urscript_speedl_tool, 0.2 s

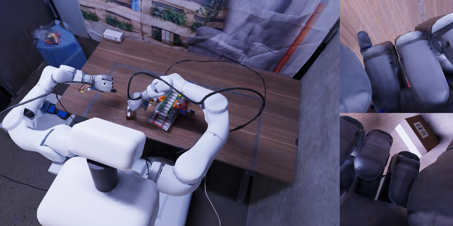R -187 1107 700, -1 87 49, 100 -2 6, 69, tips -59 -125 242, -56 -209 241, -19 -136 143, 4 -133 146, 21 -137 140. L -367 1094 823, -7 73 68, 99 -2 12, 50, tips -86 135 218, -86 197 218, -35 142 113, -14 142 110, 7 145 107. Camera 1221, 0 86 51, 100 0 0

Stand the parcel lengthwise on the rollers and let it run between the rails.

speedl(in_tool([-0.002, -0.027, 0.016, 0.12, 0.03, -0.10]), a=5) # right
rq_move(74) # right
set_thumb([0.000, 0.000, 0.000]) # right
set_index([0.000, 0.000, 0.000]) # right
set_middle([0.000, 0.000, 0.000]) # right
set_ring([0.000, 0.000, 0.000]) # right
set_little([0.000, 0.000, 0.000]) # right
speedl(in_tool([0.000, 0.000, 0.000, 0.00, 0.00, 0.00]), a=5) # left
rq_move(110) # left
set_thumb([0.000, 0.000, 0.000]) # left
set_index([0.000, 0.000, 0.000]) # left
set_middle([0.000, 0.000, 0.000]) # left
set_ring([0.000, 0.000, 0.000]) # left
set_little([0.000, 0.000, 0.000]) # left
